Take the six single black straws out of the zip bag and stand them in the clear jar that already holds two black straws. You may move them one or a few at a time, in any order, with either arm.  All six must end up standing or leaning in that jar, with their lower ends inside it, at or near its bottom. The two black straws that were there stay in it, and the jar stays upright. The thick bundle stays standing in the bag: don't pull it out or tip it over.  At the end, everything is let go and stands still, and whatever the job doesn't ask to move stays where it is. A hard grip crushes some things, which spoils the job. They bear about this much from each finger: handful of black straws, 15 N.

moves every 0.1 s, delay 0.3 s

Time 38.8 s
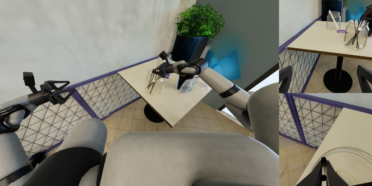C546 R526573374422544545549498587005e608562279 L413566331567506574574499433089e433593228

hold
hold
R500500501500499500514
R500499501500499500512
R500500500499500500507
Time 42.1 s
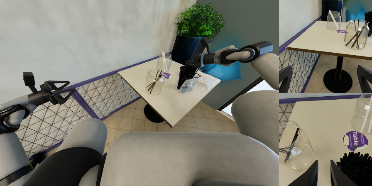C546 R586558378447549570582507557016e621550262 L413566331567506574574499433089e433593228

R532502503498507500500
R540500505498509499500
R525500502499506499500
R525502502499505499500
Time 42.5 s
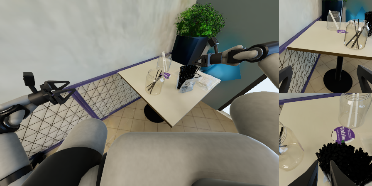C546 R599558380455550574587509548016e622550261 L413566331567506574574499433089e433593228

R532504504499507499500
R540506505498509499500
R527513505499506500500
R517519505499504500500
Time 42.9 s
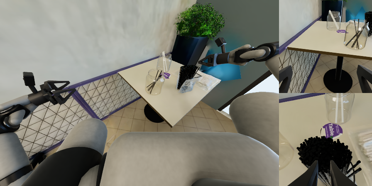C546 R609559380461551576591510541016e622549261 L413566331567506574574499433089e433593228

R510518504500503500500
R509515503
R506508502
R504510501
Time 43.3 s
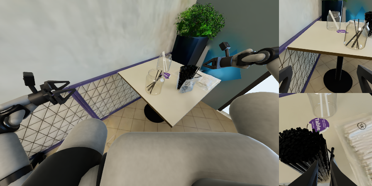C546 R618566382466553578593510534016e622550261 L413566331567506574574499433089e433593228

R501510501
R501512501
R501510501
R502508501
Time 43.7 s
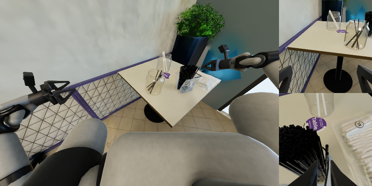C546 R619569382466552578594510534016e622551261 L413566331567506574574499433089e433593228

R502508501
R502509501
R502507501
R503503501
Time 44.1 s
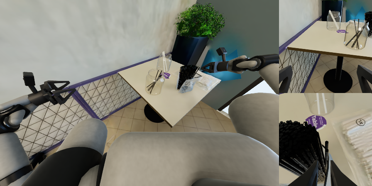C546 R618573383466552578594510534016e621552261 L413566331567506574574499433089e433593228

R502501501
hold
hold
hold
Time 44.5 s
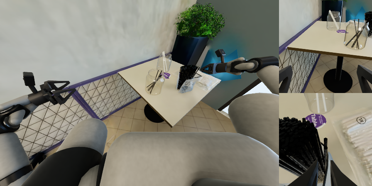C546 R619574383466553578594510534016e621553261 L413566331567506574574499433089e433593228

hold
hold
hold
R499501505
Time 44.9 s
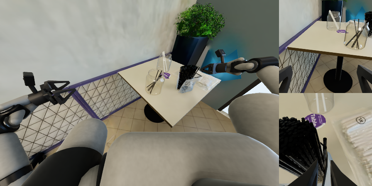C546 R619574383467553578594510533016e621553261 L413566331567506574574499433089e433593228

R497502510
R495501513500501500500
R495494515
R495495515
R495498515
R495498513
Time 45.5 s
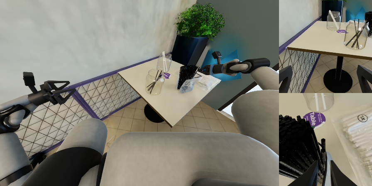C546 R617577387467554578594511533016e620554265 L413566331567506574574499433089e433593228

R495496511
R498496506501500500490
R499496503501500500490
R500498501
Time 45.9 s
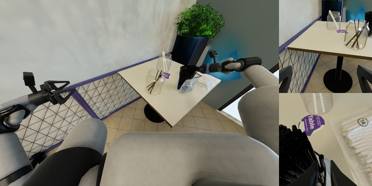C546 R616578392468554578594510532016e618554269 L413566331567506574574499433089e433593228

hold
R500498500
hold
R500487501
